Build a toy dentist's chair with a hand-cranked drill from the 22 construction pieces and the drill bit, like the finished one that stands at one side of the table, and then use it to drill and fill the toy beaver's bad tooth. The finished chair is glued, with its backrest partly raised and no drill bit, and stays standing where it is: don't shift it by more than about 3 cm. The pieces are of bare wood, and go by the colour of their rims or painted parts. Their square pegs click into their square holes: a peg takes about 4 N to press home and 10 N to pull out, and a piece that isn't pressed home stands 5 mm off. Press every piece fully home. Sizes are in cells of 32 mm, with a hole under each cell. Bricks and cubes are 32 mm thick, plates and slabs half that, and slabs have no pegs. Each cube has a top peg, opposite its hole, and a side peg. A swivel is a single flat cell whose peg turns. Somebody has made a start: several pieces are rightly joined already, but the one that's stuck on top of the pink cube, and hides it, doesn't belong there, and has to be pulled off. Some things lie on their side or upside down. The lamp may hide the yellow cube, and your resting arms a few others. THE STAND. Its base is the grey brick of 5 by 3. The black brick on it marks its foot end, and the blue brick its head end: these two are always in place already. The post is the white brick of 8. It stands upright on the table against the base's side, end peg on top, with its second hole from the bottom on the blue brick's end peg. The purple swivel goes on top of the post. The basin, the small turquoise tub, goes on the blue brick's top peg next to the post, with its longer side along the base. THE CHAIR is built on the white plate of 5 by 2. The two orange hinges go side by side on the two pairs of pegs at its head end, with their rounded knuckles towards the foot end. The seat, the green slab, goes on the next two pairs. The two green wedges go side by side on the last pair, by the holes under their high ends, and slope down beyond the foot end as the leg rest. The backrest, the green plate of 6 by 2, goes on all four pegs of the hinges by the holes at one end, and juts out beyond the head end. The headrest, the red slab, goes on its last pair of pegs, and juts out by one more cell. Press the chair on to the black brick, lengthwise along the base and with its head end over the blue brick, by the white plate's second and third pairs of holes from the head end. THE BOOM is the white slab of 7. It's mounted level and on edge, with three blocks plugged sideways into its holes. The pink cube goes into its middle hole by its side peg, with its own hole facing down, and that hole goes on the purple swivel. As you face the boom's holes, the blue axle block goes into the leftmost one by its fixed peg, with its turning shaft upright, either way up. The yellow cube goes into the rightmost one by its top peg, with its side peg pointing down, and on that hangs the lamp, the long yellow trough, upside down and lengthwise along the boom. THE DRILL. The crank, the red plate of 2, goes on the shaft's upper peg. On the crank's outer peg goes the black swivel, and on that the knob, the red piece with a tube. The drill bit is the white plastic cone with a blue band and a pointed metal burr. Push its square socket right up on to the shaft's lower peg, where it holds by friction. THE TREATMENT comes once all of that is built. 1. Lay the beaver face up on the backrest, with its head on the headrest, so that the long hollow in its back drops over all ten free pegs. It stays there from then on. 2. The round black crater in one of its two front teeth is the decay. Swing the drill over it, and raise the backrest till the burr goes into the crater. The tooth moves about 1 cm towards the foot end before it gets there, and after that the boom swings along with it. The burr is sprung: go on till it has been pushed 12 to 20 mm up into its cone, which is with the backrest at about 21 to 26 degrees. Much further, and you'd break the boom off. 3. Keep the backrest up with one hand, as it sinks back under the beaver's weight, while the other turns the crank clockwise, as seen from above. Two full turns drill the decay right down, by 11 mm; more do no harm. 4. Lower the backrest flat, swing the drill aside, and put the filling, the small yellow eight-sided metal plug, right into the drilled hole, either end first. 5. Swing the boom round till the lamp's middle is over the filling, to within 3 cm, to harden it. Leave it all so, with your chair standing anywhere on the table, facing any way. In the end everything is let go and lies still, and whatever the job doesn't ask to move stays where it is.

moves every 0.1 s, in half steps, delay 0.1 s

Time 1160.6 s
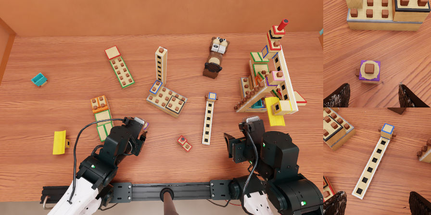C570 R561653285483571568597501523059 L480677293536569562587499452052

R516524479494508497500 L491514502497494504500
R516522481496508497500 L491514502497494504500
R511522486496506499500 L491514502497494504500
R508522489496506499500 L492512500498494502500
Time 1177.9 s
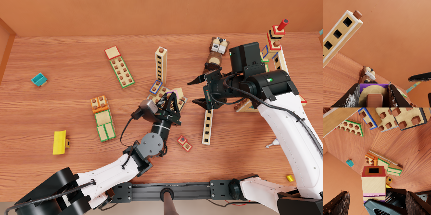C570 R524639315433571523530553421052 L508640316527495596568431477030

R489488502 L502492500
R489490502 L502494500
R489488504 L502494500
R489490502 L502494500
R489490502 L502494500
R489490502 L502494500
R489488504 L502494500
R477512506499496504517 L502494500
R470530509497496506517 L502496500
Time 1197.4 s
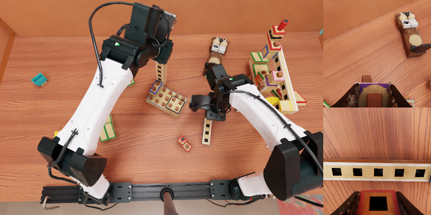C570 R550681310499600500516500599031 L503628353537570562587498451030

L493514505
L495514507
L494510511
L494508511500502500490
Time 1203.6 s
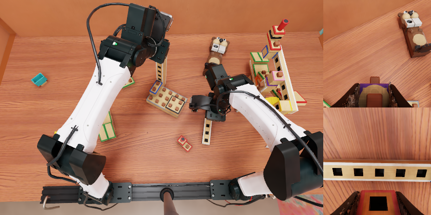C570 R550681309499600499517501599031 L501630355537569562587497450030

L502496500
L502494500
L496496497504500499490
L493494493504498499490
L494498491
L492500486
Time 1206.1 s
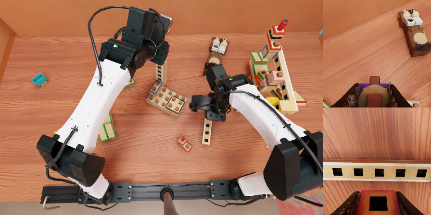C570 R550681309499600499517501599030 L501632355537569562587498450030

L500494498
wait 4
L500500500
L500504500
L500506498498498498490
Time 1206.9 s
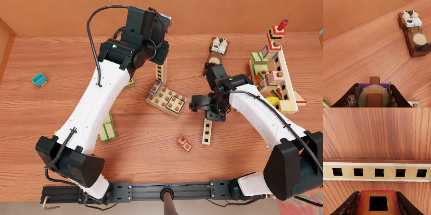C570 R550681309499600499517501599030 L501631354537569562587498450030

L500508498
L502508500
L505508505500502500490
L500508508502500502490
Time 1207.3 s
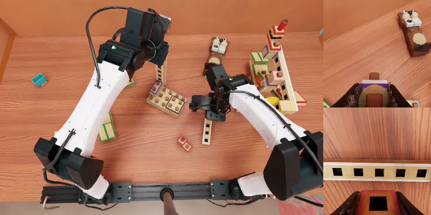C570 R550681309499600499517501599030 L501631354537569562587498450030

L498510510
L497512507500496502490
L495516505496494501490
L499514504496496499490
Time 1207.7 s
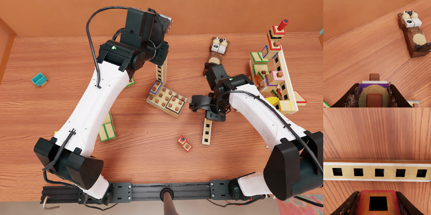C570 R550681309499600499517501599030 L501631354538568563587498450030

L501512504498498500490
L501512504
L501510506
L501510506
L501510506
L501510506
L501510506
L501510506
L501510506
L501510506
L501510506
L501510504
L501510504
L501510504
L501510504
L501510506
L499510506
L499508506
L501508504
L501510504
L501510506
L499510506
L499510506
L501510504
L501508504
L501508504
L499508506
L499508506
L502504511502500498490
L507500518506500499490
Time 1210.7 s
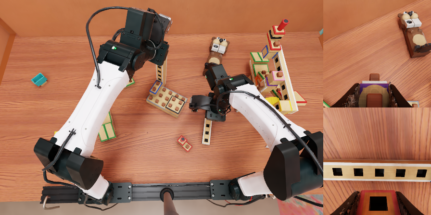C570 R550681309499600499517501599030 L501631354538568563587497451030

L506504513
L502510509
L500516508
L500518508498498502490
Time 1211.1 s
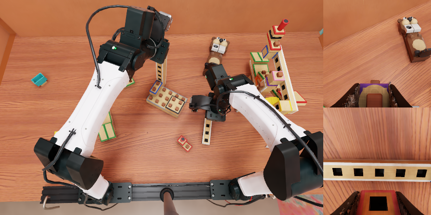C570 R550681309499600499517501599030 L502629356539566565587498451030

L499520506497500504490
L498522502497502507490
L500526500495502505490
L502526500493502503490
L500526502494500501490
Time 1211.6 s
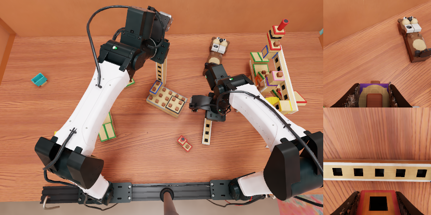C570 R550681309499600499517501599030 L502630356539566565587498451030

L501526504492498499490
L500524502494498501490
L500522500495500503490
L500522500495502505490
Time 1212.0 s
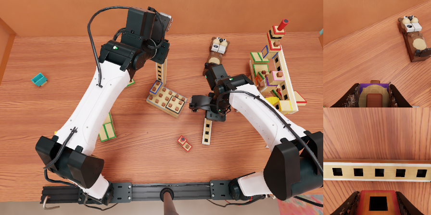C570 R550681309499600499517501599030 L502631356538566564587497451030

L500522500495502505490
L500522500495500503490
L500522500495500503490
L498522500495500503490
L498522502495500505490
L498522502495500505490
L498522502495500503490
L498522502495500503490
L498522500495500503490
L500522500495502503490
L498522500495502505490
L500522500495502503490
L500522500495502503490
L500522500495502503490
L500522500495502503490
L500522498495502505490
L502522498495502503490
L500522500495502503490
L500522500495502503490
L500522500495502503490
L502522498495502503490
L502522498495502503490
L500520500495502503490
L500520500495502503490
L502512498
L500502498
L502494498498500502490
L502484500
L503466505
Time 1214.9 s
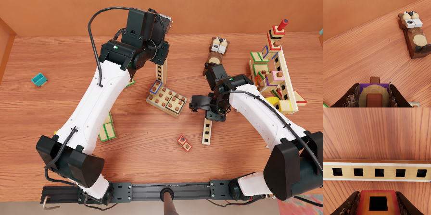C570 R550681309499600499517501599030 L501632355538568562587497451030

L501454504507500497490
L501446506509500496490
L501438506511500494490
L503440507511500494490
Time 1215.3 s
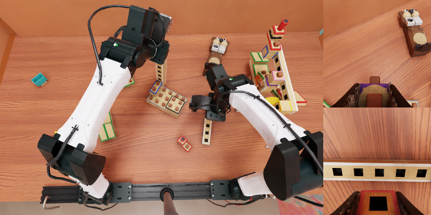C570 R550681309499600499517501599030 L501631355537570561587497451030

L503450505509500496490
L503458505509500496490
L505462507509500496490
L505462507509500496490
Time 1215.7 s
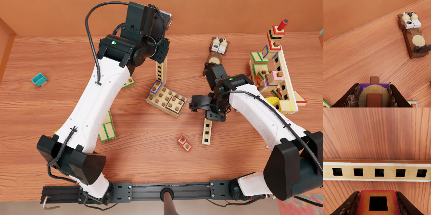C570 R550681309499600499517501599030 L501629355537569562587497451030

L503462507509500496490
L503462507509500496490
L503460505509500496490
L503460505509500496490
L503460505509500496490
L503460505509500496490
L503460505509500496490
L503466505509500496490
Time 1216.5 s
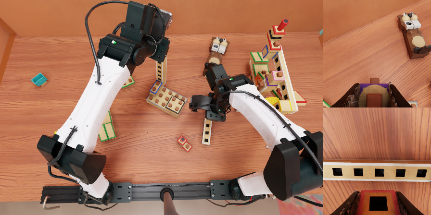C570 R550681309499600499517501599030 L501628355538568562587497451030

L502480502
L502488500
L502490500
L500490500
L500490500
L500490500
L502490500
L500490500
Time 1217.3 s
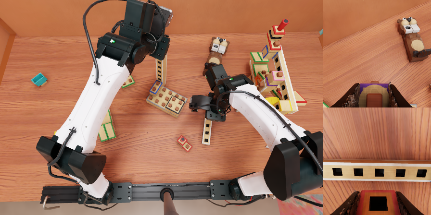C570 R550681309499600499517501599030 L502626356538567564587497451030

L500490500
L500492498
L500492498
L500492498
L500492498
L500492498
L500492498
L498492498
L499502496498500500490
L499508496496500501490
L499514494493500503490
L499516494493500503490
L499516496493500503490
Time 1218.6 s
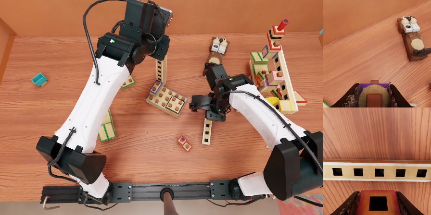C570 R550681309499600499517501599030 L501626355538568563587497451030

L498518498493500505490
L498518500
L499518504500500502490
L499514504
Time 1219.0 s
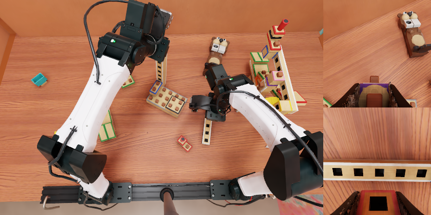C570 R550681309499600499517501599030 L501628355537570561587497451030

L500516502502500500490
L496522497
L495520493
L495512493
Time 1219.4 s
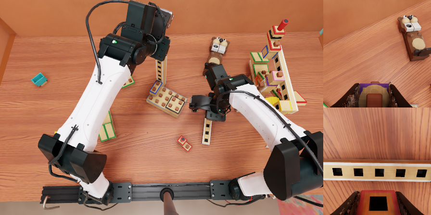C570 R550681309499600499517501599030 L502628356538568563587497451030

L496512491
L496510491
L496510491
L496510491
L495510493
L495504493
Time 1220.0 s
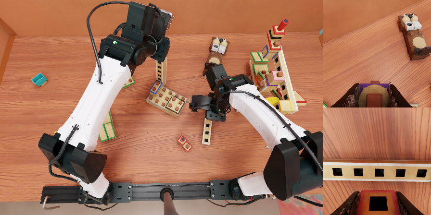C570 R550681309499600499517501599030 L502630356537569562587497451030

L497500493
L497500493
L497500493
L497500493
L497500493
L495500493
L495500493
L497498495
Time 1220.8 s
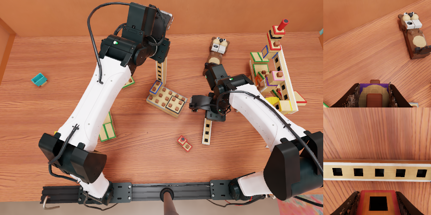C570 R550681309499600499517501599030 L502630356537569562587497451030

L497494495
L497494495
L497494495
L497494495
L497494495
L497494495
L497496495
L498496498
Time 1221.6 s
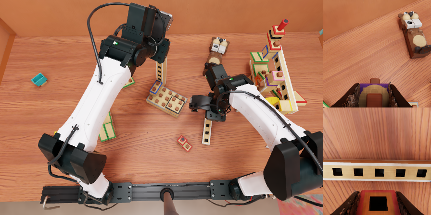C570 R550681309499600499517501599030 L501630356537569562587497451030

hold
hold
hold
L500504500
L502510500498502502490
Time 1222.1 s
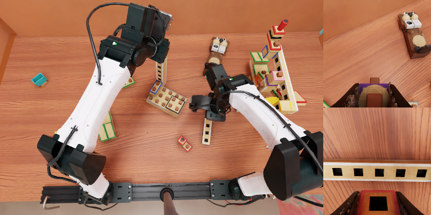C570 R550681309499600499517501599030 L501630355537569562587497451030

L500510498
L500510498
L500510498
L500510498
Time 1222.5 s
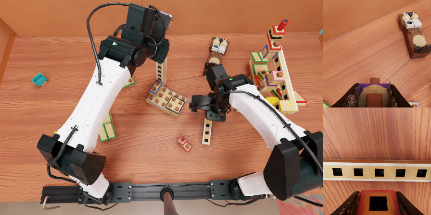C570 R550681309499600499517501599030 L501630355537569562587497451030

L500510498
L501510496496500497490
L504506499500502498490
L506504499500504500490
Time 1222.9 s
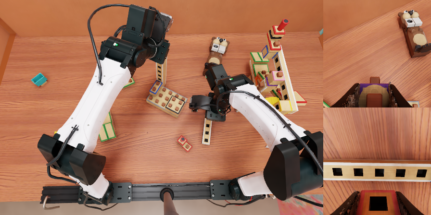C570 R550681309499600499517501599030 L501631355537569562587497451030

L502500500502502502490
L497500504504502503490
L494502501502498502490
L494506499498494500490
